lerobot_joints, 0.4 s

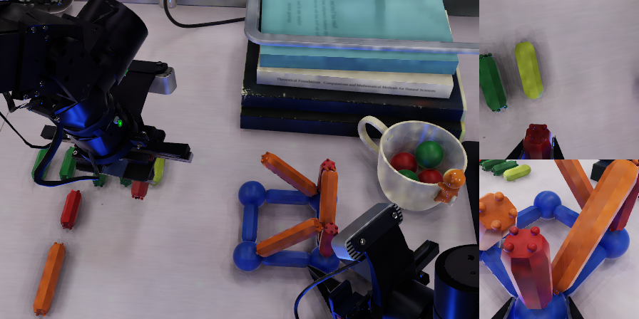R joints 25 106 17 67 -19 -8, 307 -90 19, 63 67 -38, 73 -69 0, 34. L joints -22 106 78 -41 4 -11, 379 128 58, 24 -20 -95, -22 -96 15, 16. Camera -41 -26 609, 63 6 -77, 10 -100 0
{"right_j1.pos": 24.5, "right_j2.pos": 106.2, "right_j3.pos": 16.6, "right_j4.pos": 67.5, "right_j5.pos": -19.3, "right_j6.pos": -7.8, "right_grip.pos": 38, "left_j1.pos": -22.3, "left_j2.pos": 106.4, "left_j3.pos": 77.9, "left_j4.pos": -41.2, "left_j5.pos": 4.1, "left_j6.pos": -11.3, "left_grip.pos": 18}

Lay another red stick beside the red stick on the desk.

{"right_j1.pos": 24.5, "right_j2.pos": 106.2, "right_j3.pos": 16.6, "right_j4.pos": 67.5, "right_j5.pos": -19.3, "right_j6.pos": -7.8, "right_grip.pos": 0, "left_j1.pos": -19.3, "left_j2.pos": 116.5, "left_j3.pos": 93.3, "left_j4.pos": -65.3, "left_j5.pos": 3.4, "left_j6.pos": -15.7, "left_grip.pos": 0}
